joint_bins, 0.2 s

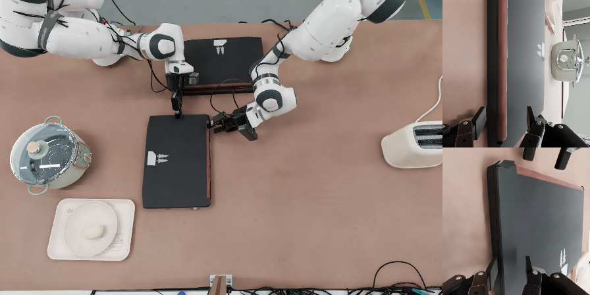R joints -12 55 67 -147 -123 96 53, 336 -169 36, 75 1 -66, 66 0 75, 40. L joints -25 42 -22 -117 -130 144 84, 405 -23 42, 15 -88 -45, 1 -45 89, 57. Camera 854 30 1052, -34 -1 -94, 1 100 -2

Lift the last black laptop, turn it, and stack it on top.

127 127 127 129 127 130 126 115 128 128 128 129 129 128 127 164
